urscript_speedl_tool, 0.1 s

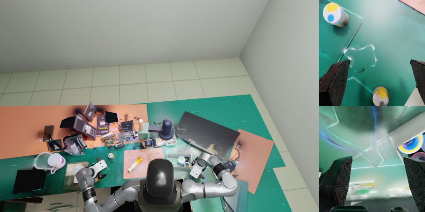R 259 1106 238, -5 100 -6, -82 -1 57, 51. L -320 1096 221, 32 90 31, 57 8 -82, 63. Camera 1199, 2 85 53, 100 -2 0

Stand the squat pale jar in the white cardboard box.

speedl(in_tool([-0.008, -0.165, 0.005, -0.09, 0.16, 0.62]), a=5) # right
rq_move(113) # right
speedl(in_tool([-0.115, 0.021, 0.022, -0.28, -0.53, 0.46]), a=5) # left
rq_move(79) # left
